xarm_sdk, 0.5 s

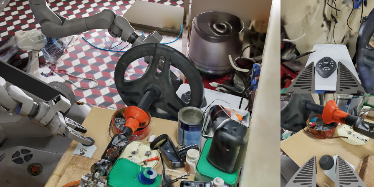R 401 -243 35, 59 41 -70, 59 -81 3, 62. L 637 269 44, 84 -6 -53, -7 -100 0, 74. Camera 994 -1445 1230, -24 76 -60, 95 30 0
right.set_servo_cartesian([401.2, -242.7, 34.7, 177.8, -45.8, 37.9])
right.set_gripper_position(441)
left.set_servo_cartesian([636.6, 269.5, 44.0, 179.8, -57.8, -3.6])
left.set_gripper_position(523)

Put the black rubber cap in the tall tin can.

right.set_servo_cartesian([404.5, -241.4, 24.8, 177.5, -45.8, 38.1])
right.set_gripper_position(438)
left.set_servo_cartesian([636.6, 269.5, 44.1, 179.8, -57.8, -3.6])
left.set_gripper_position(530)
